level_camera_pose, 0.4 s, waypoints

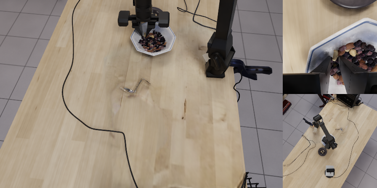R 12 562 556, 4 100 -3, 100 -4 -8, 14. Camera 597, 0 89 45, 100 0 0
R503640389504600497600496492014

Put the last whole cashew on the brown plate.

R504642389504600497600496492015
